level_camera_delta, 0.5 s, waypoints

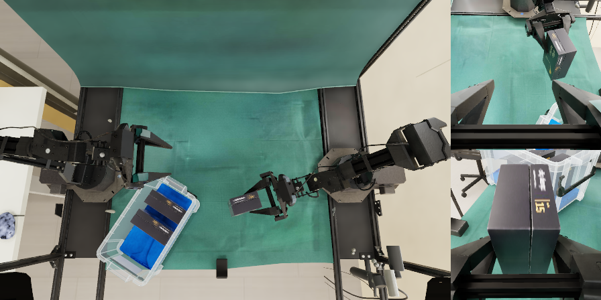R 71 898 58, -92 29 -27, -29 0 96, 52. L -154 686 150, 87 50 1, 2 -1 -100, 64. Camera 1058, -1 97 25, 100 1 0

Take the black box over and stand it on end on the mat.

R508562496502498494458 L500500499500500500501
